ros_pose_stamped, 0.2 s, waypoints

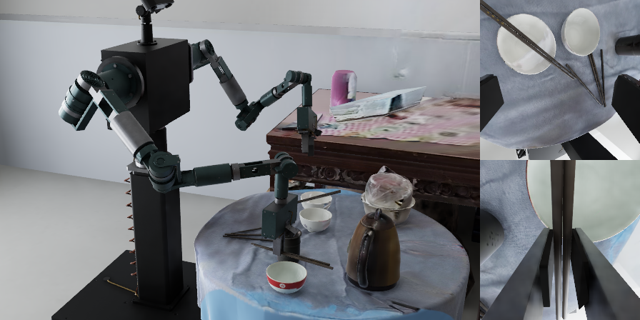R 551 -262 110, -1 -1 -100, -16 -99 2, 12. L 506 281 239, 17 -45 -88, -5 -89 45, 80. Camera 943 -1677 929, -32 88 -34, 94 34 0
right_pose: {position: {x: 0.5511, y: -0.2618, z: 0.1099}, orientation: {x: 0.997, y: -0.080, z: -0.006, w: 0.008}}
right_gripper: {position: 0.0118}
left_pose: {position: {x: 0.5062, y: 0.2810, z: 0.2393}, orientation: {x: 0.969, y: -0.005, z: 0.087, w: 0.233}}
left_gripper: {position: 0.0800}

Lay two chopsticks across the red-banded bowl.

right_pose: {position: {x: 0.5627, y: -0.2939, z: 0.0975}, orientation: {x: 0.996, y: -0.089, z: 0.002, w: 0.002}}
right_gripper: {position: 0.0000}
left_pose: {position: {x: 0.5063, y: 0.2811, z: 0.2392}, orientation: {x: 0.969, y: -0.005, z: 0.087, w: 0.233}}
